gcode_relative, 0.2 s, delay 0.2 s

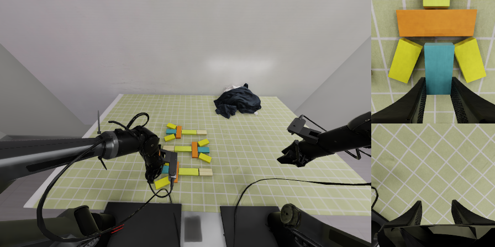R 200 -368 117, 18 16 -97, 64 -77 -1, 45. L 182 139 42, 0 1 -100, -100 3 1, 28. Camera 16 28 504, 68 -1 -73, -1 -100 1

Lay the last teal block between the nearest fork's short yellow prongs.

T1 G91 G1 X0.0 Y0.0 Z0.0 A0.0 B0.0 C0.0 S45.9
T2 G91 G1 X0.4 Y-0.6 Z-7.6 A0.0 B0.0 C-0.2 S0.0
